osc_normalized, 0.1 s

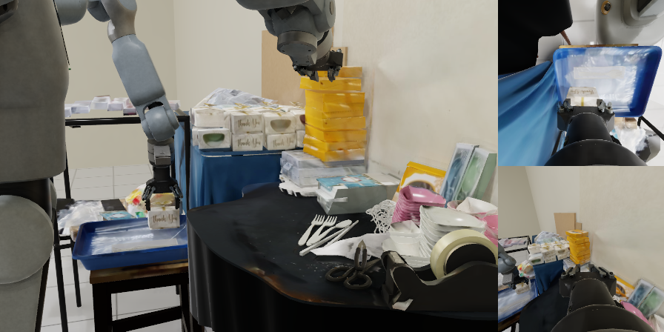R 610 -56 329, 58 72 -38, 78 -62 1, 25. L 349 433 -97, 2 21 -98, -99 13 1, 75. Camera 118 -893 379, 35 91 -24, 93 -36 0

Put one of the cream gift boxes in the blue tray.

[0.000, 0.000, 0.000, 0.000, 0.000, 0.000, 0.50, 0.005, -0.001, -0.022, 0.000, 0.000, 0.000, -0.21]
